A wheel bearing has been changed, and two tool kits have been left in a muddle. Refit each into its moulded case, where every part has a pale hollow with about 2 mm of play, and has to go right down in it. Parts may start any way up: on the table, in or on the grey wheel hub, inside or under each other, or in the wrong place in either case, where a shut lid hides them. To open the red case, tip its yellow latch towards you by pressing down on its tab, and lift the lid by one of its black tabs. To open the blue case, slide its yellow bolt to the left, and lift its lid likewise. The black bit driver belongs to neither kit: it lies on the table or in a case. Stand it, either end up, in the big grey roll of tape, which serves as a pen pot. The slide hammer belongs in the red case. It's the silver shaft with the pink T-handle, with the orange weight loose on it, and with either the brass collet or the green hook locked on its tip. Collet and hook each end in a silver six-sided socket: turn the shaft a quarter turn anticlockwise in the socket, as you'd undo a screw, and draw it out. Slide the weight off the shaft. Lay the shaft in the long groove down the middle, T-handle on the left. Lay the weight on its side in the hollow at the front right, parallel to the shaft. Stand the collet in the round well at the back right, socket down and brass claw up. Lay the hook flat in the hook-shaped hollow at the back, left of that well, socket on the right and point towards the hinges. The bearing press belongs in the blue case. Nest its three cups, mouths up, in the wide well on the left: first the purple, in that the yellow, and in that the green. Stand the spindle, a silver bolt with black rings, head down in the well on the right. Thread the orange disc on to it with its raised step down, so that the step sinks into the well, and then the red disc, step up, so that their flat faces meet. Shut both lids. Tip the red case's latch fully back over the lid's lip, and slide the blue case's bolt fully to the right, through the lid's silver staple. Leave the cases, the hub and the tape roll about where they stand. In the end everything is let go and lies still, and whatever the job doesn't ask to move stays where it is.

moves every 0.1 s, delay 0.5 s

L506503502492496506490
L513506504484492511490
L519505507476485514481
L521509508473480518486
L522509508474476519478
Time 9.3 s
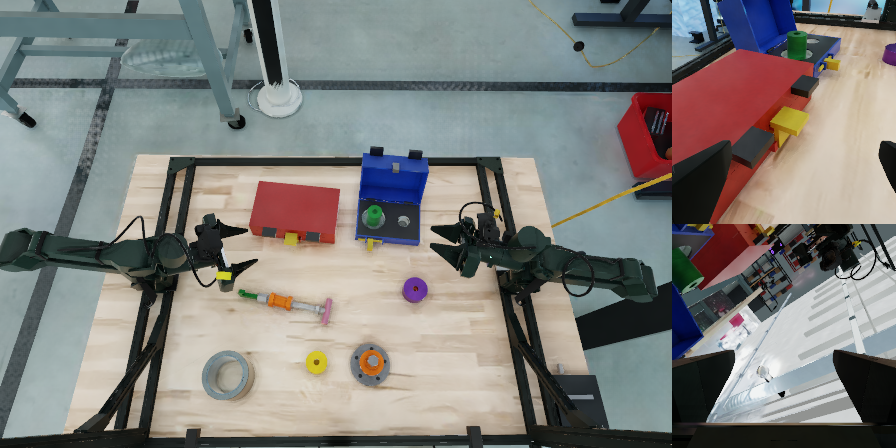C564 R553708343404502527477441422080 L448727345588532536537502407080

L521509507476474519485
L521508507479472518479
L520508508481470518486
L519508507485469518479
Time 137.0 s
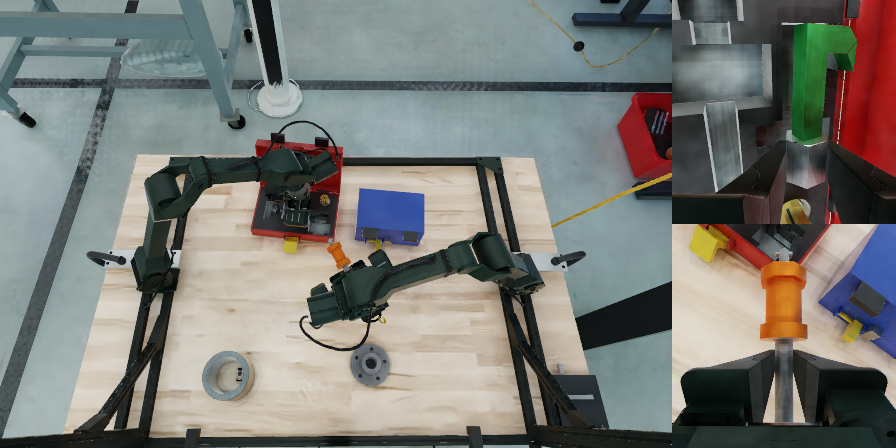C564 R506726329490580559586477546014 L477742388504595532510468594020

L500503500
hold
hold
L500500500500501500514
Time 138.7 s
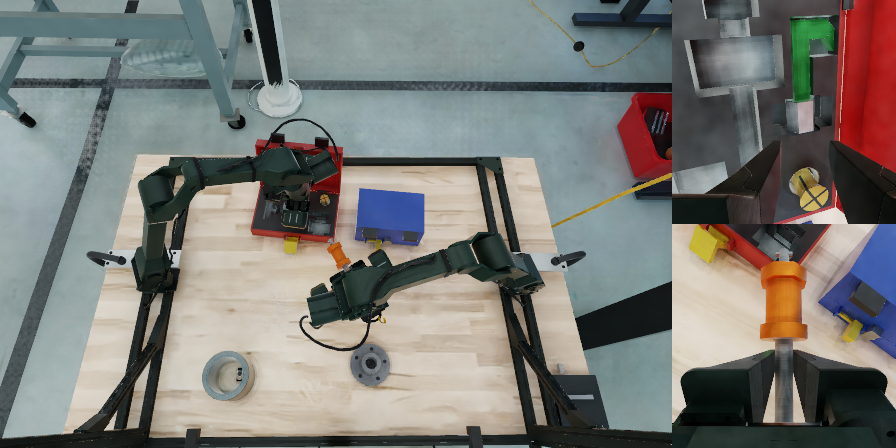C564 R506726329490580559586477546014 L480732378511595529526469591029

L521477447499532494508
L520478451499530494505
L514484464500522496505
L509489476500514497500
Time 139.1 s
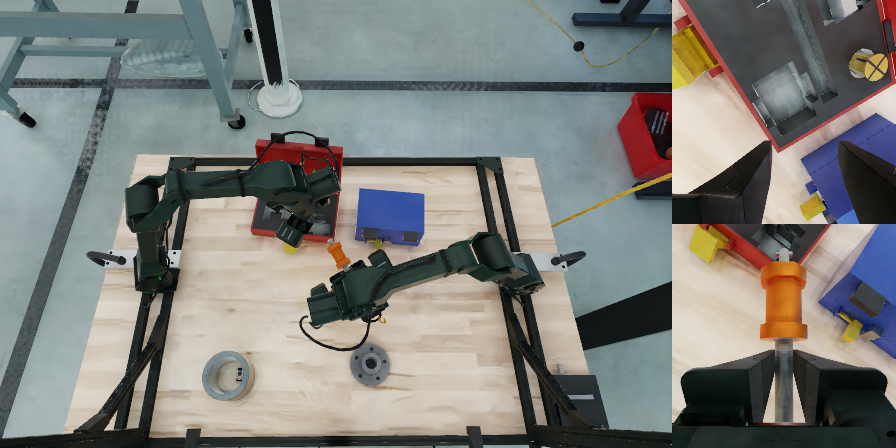C564 R506726329490580559586477546014 L490723356528595516564470571040

L503496491500506499500
L501499497
hold
hold
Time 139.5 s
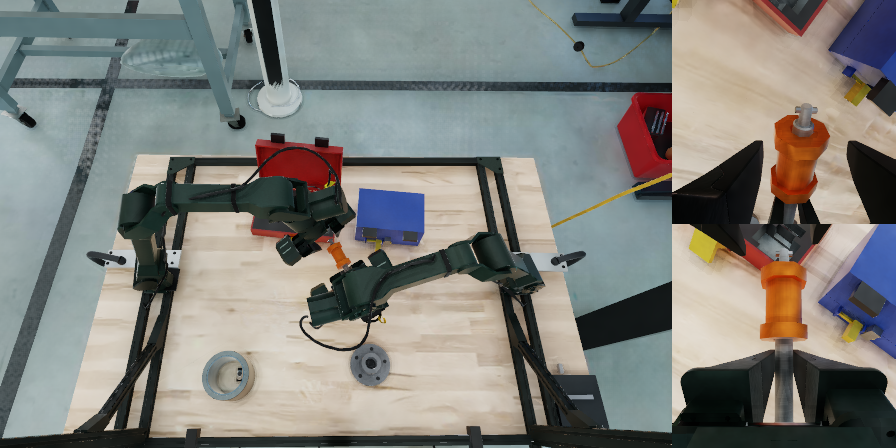C564 R506726329490580559586477546014 L496715339538593503582465545046

hold
hold
L504508500497498506500
L508515501494497511500
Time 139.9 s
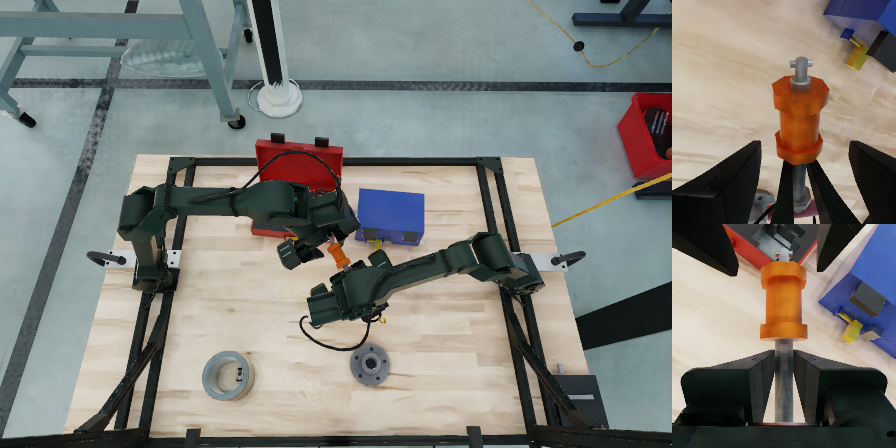C564 R506726329490580559586477546014 L497715337538592501584465541047

L509519500494498510500
L507520499496499506500
L506519500
L505517499
L503510499500500500460
L501503500500500500460
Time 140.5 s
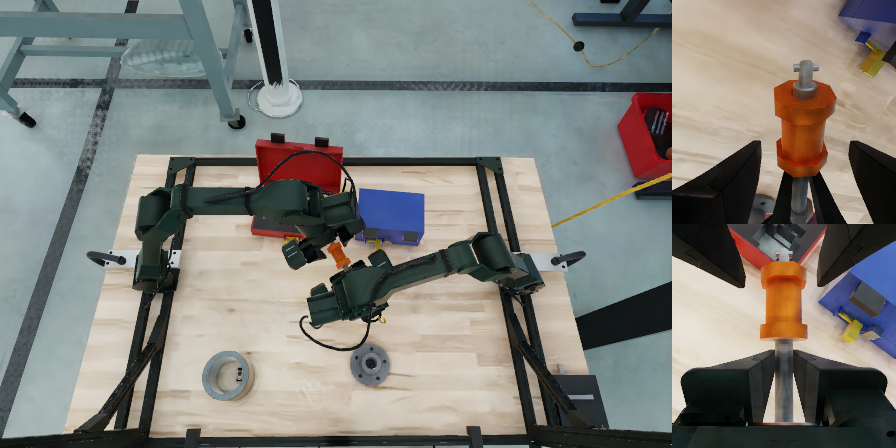C564 R506726329490580559586477546014 L500720337528596496586477546047

L500500500500500500465
L500500500500500500473
L500500500500500500473
L500500500500500500473
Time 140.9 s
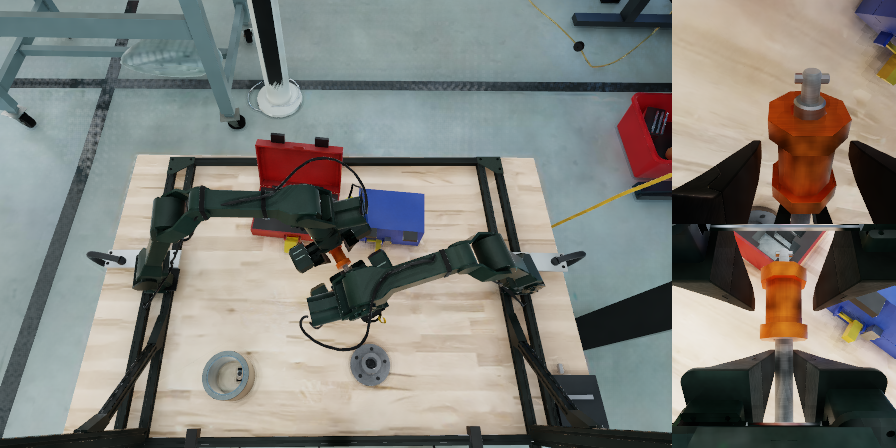C564 R506726329490580559586477546014 L501726337527596495586478546032

L497499508
L493498515
L489498519
L489497519
